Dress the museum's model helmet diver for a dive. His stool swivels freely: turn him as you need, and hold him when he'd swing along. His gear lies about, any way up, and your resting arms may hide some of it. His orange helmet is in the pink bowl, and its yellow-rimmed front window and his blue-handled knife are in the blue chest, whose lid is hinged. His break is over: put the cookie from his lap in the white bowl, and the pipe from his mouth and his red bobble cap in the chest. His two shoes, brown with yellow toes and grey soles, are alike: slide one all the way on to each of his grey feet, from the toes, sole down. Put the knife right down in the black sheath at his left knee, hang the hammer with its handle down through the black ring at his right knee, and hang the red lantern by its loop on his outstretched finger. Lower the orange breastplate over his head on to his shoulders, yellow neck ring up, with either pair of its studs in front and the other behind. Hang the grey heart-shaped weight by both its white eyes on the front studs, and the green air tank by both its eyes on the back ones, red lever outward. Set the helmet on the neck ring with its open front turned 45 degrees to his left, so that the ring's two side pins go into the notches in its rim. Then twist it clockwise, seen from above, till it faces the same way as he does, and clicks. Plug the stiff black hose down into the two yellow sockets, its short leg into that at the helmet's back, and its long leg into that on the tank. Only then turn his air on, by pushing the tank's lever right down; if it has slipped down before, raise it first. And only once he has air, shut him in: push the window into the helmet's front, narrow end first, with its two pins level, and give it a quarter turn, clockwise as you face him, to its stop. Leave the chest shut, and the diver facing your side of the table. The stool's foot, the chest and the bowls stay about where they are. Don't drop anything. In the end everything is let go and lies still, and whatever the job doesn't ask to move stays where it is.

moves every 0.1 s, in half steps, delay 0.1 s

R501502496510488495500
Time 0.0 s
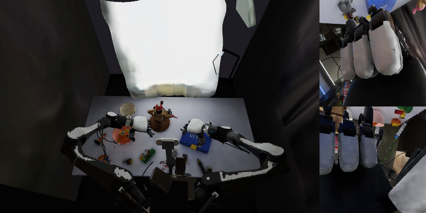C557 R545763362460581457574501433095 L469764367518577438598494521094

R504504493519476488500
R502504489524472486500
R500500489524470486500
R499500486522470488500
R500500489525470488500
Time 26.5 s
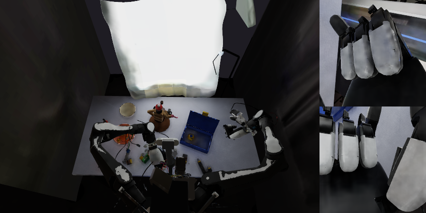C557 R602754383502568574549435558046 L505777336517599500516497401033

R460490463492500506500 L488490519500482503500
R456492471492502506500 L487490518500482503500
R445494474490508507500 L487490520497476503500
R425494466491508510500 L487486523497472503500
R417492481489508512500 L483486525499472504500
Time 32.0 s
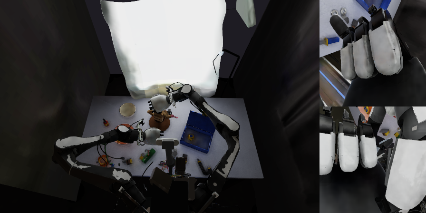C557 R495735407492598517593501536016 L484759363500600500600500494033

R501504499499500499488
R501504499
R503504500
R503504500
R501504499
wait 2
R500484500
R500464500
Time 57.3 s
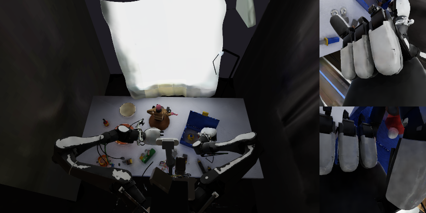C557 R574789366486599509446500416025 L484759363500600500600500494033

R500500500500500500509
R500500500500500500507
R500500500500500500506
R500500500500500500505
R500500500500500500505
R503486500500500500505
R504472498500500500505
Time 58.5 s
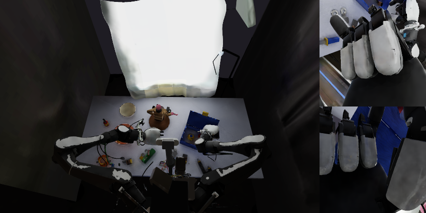C557 R576778366487599510446501416031 L484759363500600500600500494034

R498500496499500501505
R500500497500500500505
R500500497500500500505
R500500497500500500505
R500500500500500500505
R500500500500500500505
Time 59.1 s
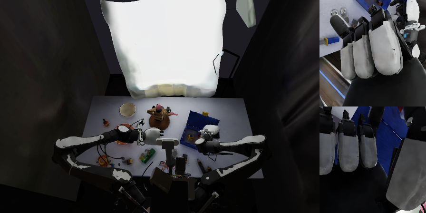C557 R575778366486599509446501416031 L484759363500600500600500494034

R500500500500500500505
R465476511500496500505
R429454521503492500505
R411448535506490505505
R415458536503490506505
R428464534502492504505
R434466542503492503506
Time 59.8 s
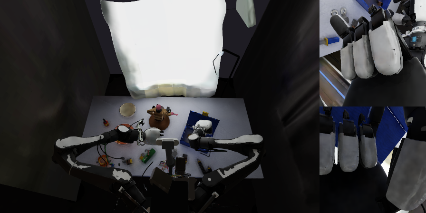C557 R561768371487599509452501412031 L484759363500600500600500494034

R435466546501492501506
R437468548501494501506
R429456554502492504506
R419446558503488503506
R422446558504488504506
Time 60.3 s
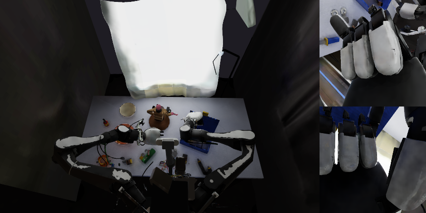C557 R549760381487599507458501409033 L484759363500600500600500494034

R427456552504490504506
R438464546500492503505
R438474549499492501505
R434480554500492503505
R434484554500492503505
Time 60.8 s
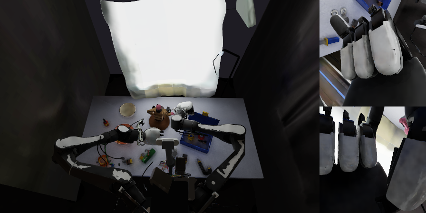C557 R535751393485599507464502407033 L484759363500600500600500494034

R434488551499492501505
R431492551499492501505
R435494546499494501505
R453524527499496501505
R469552513499498501505
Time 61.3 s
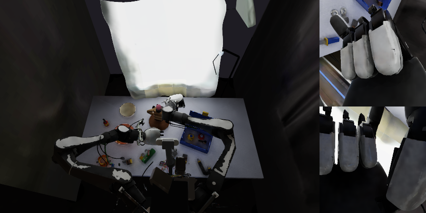C557 R520750405484598506470501405034 L484759363500600500600500494034

R485560502499500499505
R493552499499500499505
R496526502499500499505
R499508501501500499505
R497500503501500499464
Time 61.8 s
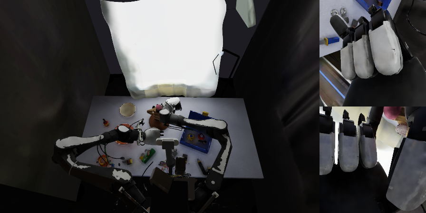C557 R518760405484599504470499405034 L484759363500600500600500494034

R499500501500498500464
R497500500500500500477
R501500501500500500485
R500500500500500500485
R500500500500500500485
R500500511500486500490
R502500524500470500490
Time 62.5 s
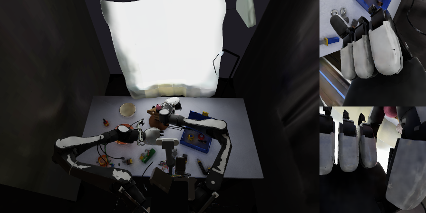C557 R518760406485599504472500404019 L484759363500600500600500494034

R500500530500462503490
R498500531500462503490
R498500531500464503490
R498500531500464503490
R494500530500462503490
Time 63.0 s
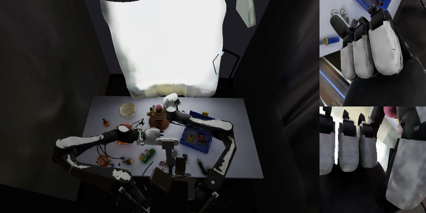C557 R518760412484599499501500400019 L484759363500600500600500494034

R494500530500464503490
R493498529500464503490
R490498529500464503490
R487500526499464501490
R484500526499464501490
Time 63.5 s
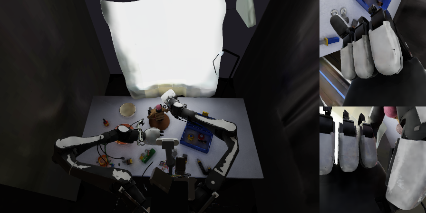C557 R515760419486599494533500406019 L484759363500600500600500494034

R483500525499466504490
R482500522499470504490
R484500518499476504490
R484498515497482506490
R486500512497486506490
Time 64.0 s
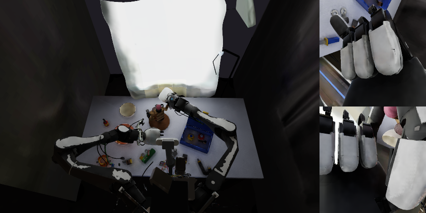C557 R512760425489599491561499421019 L484759363500600500600500494034

R488500510497488506490
R492500506499494504490
R496500502
R496498502499500501526
R499498501499500501526
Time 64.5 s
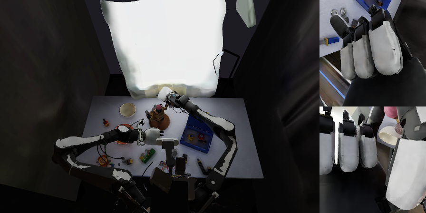C557 R511760426489599489565499424019 L484759363500600500600500494034

R497500500499502501520
R500500500500500500513
R500500500501498499509
R499500499499500501507
R500500500500500500506
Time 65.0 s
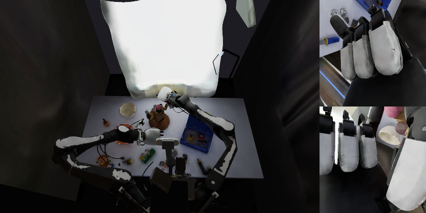C557 R510760426488599488565499424033 L484759363500600500600500494034

R500500500500500500505
R500500500500500500505
R503484503500500500505
R504470504500500500505
R506444508501502501505
R510428509501502501505
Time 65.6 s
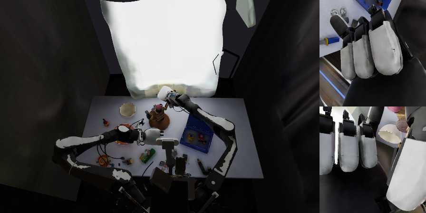C557 R510755426487598488565499424033 L484759363500600500600500494034

R507448507501500501505
R506478503500500500505
R503500497499500499505
R503504497499500499505
R501502499500500500505
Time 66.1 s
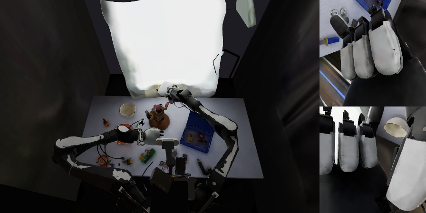C557 R511748427487599489565500424034 L484759363500600500600500494034

R501502499500500500505
R526494483495502506505 L498498509496490499500
R551486468491506510505 L494496516491482498500
R572482463489510515505 L490494523491476495500
R557484479495508509505 L492494517496484496500
R557484477495508509505 L489496517494484497500
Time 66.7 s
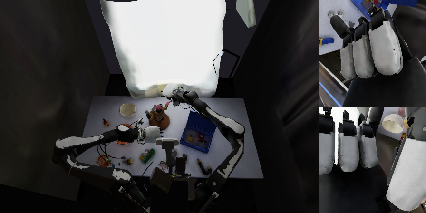C557 R519747422480597484563500422034 L484758364503600495600498504034

R558482467492508512505 L491494519493480496500
R563478458489510515505 L488492525491476495500
R556486475495508509505 L489494517493484496500
R556486472495508509505 L491496519494484497500
R557484462492510512505 L489494520493480496500
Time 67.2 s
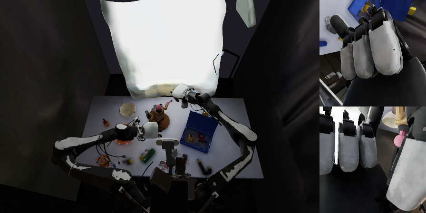C557 R531743414471594479558500418034 L481757368507599488598496520034

R562480454492510514505 L490494523491476495500
R551486474496508507505 L492496517494484495500
R554486471495510509500 L492496517494484495500
R554484462493510513500 L491496519491480495500
R560482452492512514500 L488494522488478495500
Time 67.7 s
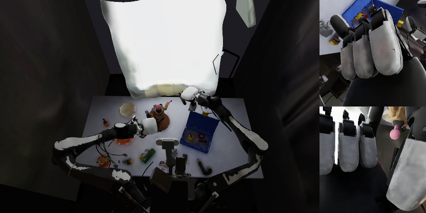C557 R541740406462589476553500415034 L480756371513598483594493534034

R553488470495510509500 L491496519494486497500
R551488468495510509500 L492496520497486497500
R554484460495510512500 L491496519493480493500
R560482449492510514500 L490494523490476493500
R550490467495510509500 L494496516493484496500
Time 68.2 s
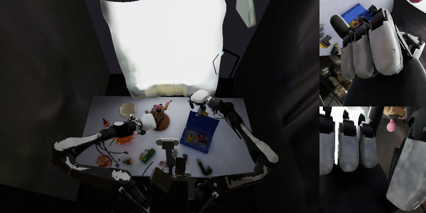C557 R554737396451583474547500412034 L478756375521595477586493551034

R528496488499506504500 L492496523493480496500
R507498498 L491496527487472491500
L489496536484466491500
L492498536483464489500
L493500537484466491500
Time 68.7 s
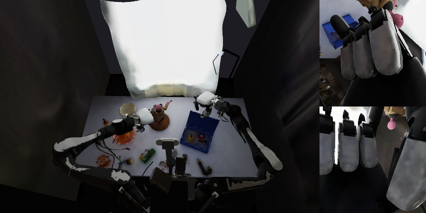C557 R558736394449582474544500410034 L475755382533591474571495570034

L496500534483466489500
L497502533481466491500
L499502534480468489500
L500504535478468491496
L500506535478468491500
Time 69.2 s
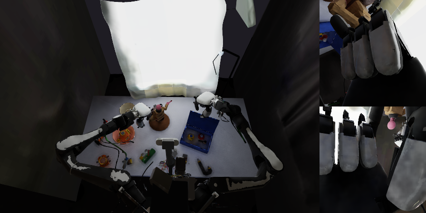C557 R557736394449582474544500410034 L473755390548583471548503587034

L503506532477468490500
L503506532477470492500
L504506534477470492500
L507504534476470491500
L507506534476470491500
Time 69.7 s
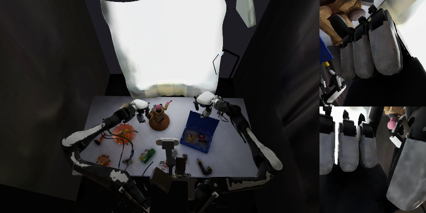C557 R557736394449582474544500410034 L472757397562573470524519595034

L510506534476470491500
L508506535474472493500
L511506535474472493500
L513506536474470493500
L513508536474472493500
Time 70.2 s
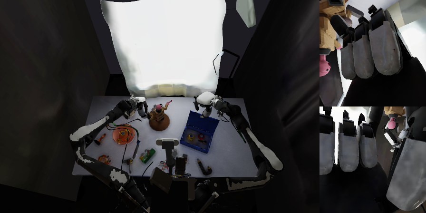C557 R557736394449582474544500410034 L473758404573563472504536593034

L516508536474472493500
L516508536474470490500
L517508538476470491500
L516510539476470491500
L516512539476472491500
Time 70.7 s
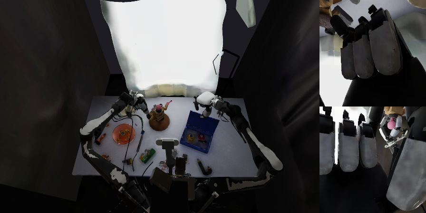C557 R557736394449582474544500410034 L474760412583552480484556581034

L516514539476470491500
L517516538477468492500
L517518535477470492500
L514514521486484495500
L513512518488484495500
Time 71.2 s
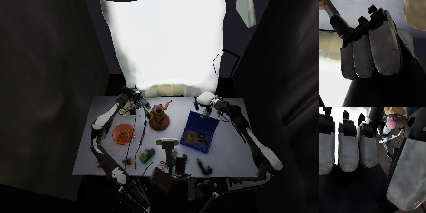C557 R557736394449582474544500410034 L476763421590543493470571564034

L512510517488482495500
L509512517487482496500
L509510511491488498500
L510508509493488496500
L510508509491486495500
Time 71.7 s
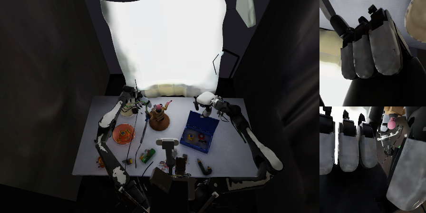C557 R557736394449582474544500410034 L478765424592540502465577554034

L508510512490486496500
L508510512490486496500
L510508509493488496500
L509506502496494499500
L506502500
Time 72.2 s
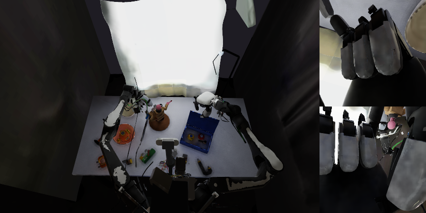C557 R557736394449582474544500410034 L479766427592537509463581545034

hold
hold
hold
L512504490500502500500
L525508476
L527510468500506500500
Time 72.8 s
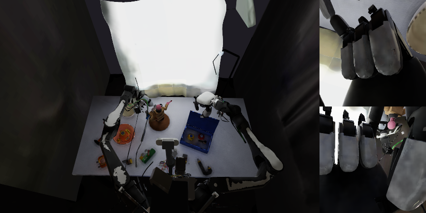C557 R557736394449582474544500410034 L481767426592537511462582544034

L523510467500506500500
L513500477500502500493
L499490486501502501493
L494482495501502501489
L496476499500500500492
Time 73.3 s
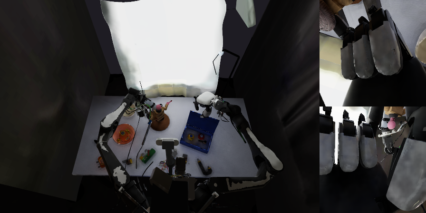C557 R557736394449582474544500410034 L486767420593537507464582544028

L501478499500500500491
L504480496500500500494
L505488491500500500494
L508494488
L507498487
